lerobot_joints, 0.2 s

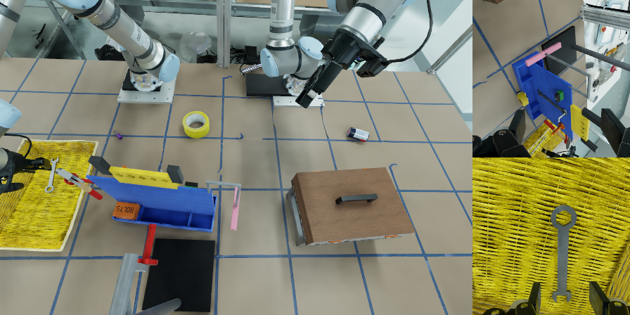R joints 56 -63 94 -109 -103 -46, 509 -633 76, -31 -6 -95, 21 -98 -1, 51. L joints -74 -69 -116 -59 50 -60, 485 197 414, 51 -52 -69, 72 -19 67, 74. Camera 860 13 813, -48 5 -87, 1 100 5
{"right_j1.pos": 55.7, "right_j2.pos": -62.8, "right_j3.pos": 94.0, "right_j4.pos": -109.5, "right_j5.pos": -102.8, "right_j6.pos": -45.6, "right_grip.pos": 58, "left_j1.pos": -74.0, "left_j2.pos": -68.8, "left_j3.pos": -115.7, "left_j4.pos": -58.9, "left_j5.pos": 50.0, "left_j6.pos": -60.2, "left_grip.pos": 85}

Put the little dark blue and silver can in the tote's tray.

{"right_j1.pos": 55.7, "right_j2.pos": -62.8, "right_j3.pos": 94.0, "right_j4.pos": -109.5, "right_j5.pos": -102.8, "right_j6.pos": -45.6, "right_grip.pos": 57, "left_j1.pos": -72.3, "left_j2.pos": -68.4, "left_j3.pos": -113.4, "left_j4.pos": -64.9, "left_j5.pos": 49.5, "left_j6.pos": -57.4, "left_grip.pos": 85}
